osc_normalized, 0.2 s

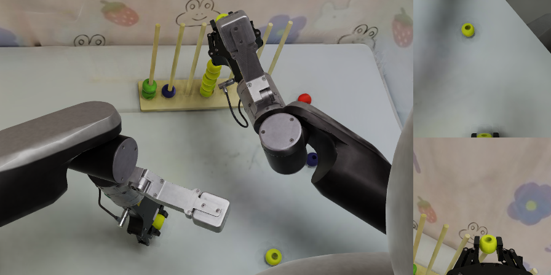R 560 15 222, 97 20 -14, 24 -89 40, 26. L 280 127 50, -4 -37 -93, -90 42 -12, 26. Camera 0 204 860, 47 -19 -86, -9 -98 16

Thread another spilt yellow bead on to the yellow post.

[0.005, -0.001, -0.004, 0.100, 0.029, -0.021, 0.43, 0.039, -0.021, 0.053, -0.046, -0.056, 0.067, 0.42]
